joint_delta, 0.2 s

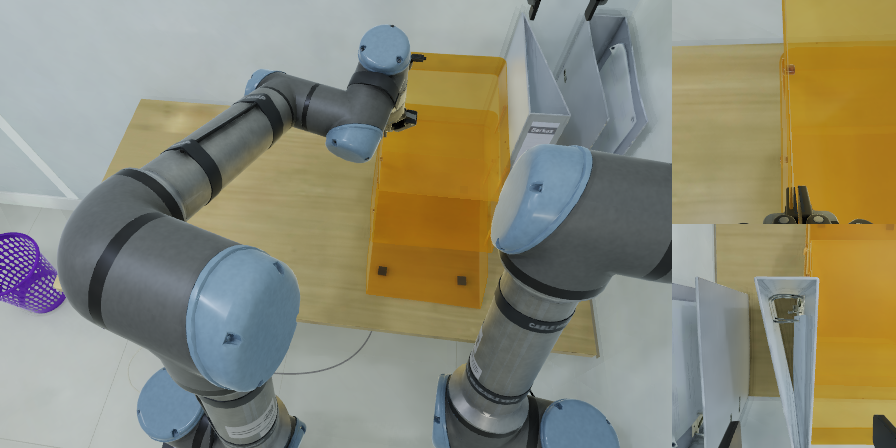R joints 81 -69 46 -67 -90 169, 623 -273 455, 0 0 -100, -2 100 0, 88. L joints -108 -101 -100 -50 95 -15, 563 6 224, 34 -2 -94, -5 -100 0, 5. Camera -106 2 979, 50 9 -86, 10 -99 -5

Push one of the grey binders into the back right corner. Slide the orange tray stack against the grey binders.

R500500500500500500501 L463476531494512469496
